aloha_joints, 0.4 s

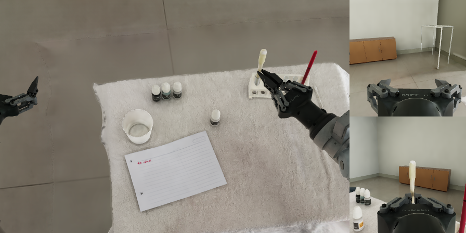R joints -66 26 3 80 60 24 -35, 535 -344 94, 78 61 -10, 62 -79 1, 7. L joints 85 -77 -33 -116 -11 25 5, 538 212 96, 95 -16 -27, -17 -99 -2, 102. Camera 12 -143 957, 43 0 -90, -1 -100 0
[1.488, -1.338, -0.574, -2.025, -0.184, 0.436, 0.083, 1.00, -1.155, 0.452, 0.054, 1.394, 1.053, 0.421, -0.607, 0.07]

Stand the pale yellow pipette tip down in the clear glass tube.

[1.488, -1.338, -0.574, -2.025, -0.184, 0.436, 0.083, 1.00, -1.151, 0.463, 0.049, 1.381, 1.047, 0.428, -0.613, 0.00]
